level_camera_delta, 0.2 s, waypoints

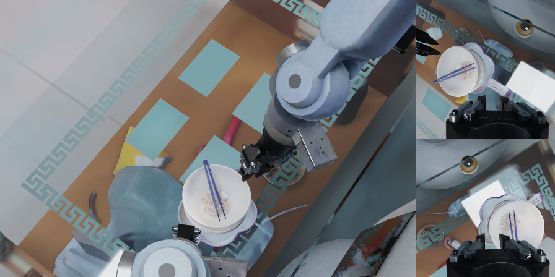R 76 1000 345, -23 97 -10, -89 -25 -38, 25. L -33 973 213, 3 94 34, -12 34 -93, 23. Camera 1128, 0 92 39, 100 0 0

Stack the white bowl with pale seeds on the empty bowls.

R519456510500500500522 L500500500500500500501
